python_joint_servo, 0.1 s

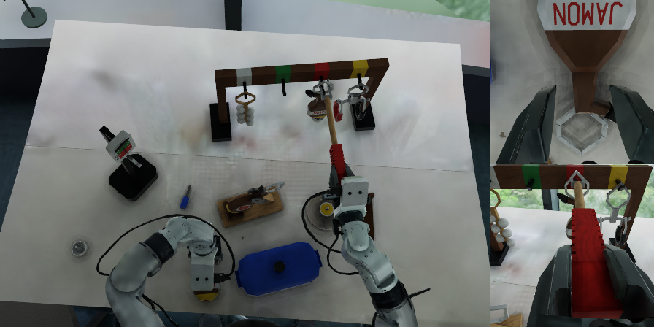R joints -45 -50 7 -16 72 43 -32, 423 -161 243, 98 14 -17, 14 -99 1, 22. L joints -82 53 -85 13 8 -48 -72, 246 121 30, -17 -1 -99, -4 100 0, 42. Camera 73 27 1132, 37 1 -93, 6 -100 1
right.servo_j([-0.788, -0.877, 0.124, -0.279, 1.249, 0.745, -0.567])
right.gripper.move(0.022)
left.servo_j([-1.435, 0.924, -1.476, 0.228, 0.142, -0.834, -1.264])
left.gripper.move(0.042)

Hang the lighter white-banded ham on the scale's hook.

right.servo_j([-0.773, -0.874, 0.126, -0.277, 1.235, 0.728, -0.547])
right.gripper.move(0.000)
left.servo_j([-1.398, 0.911, -1.496, 0.221, 0.204, -0.796, -1.206])
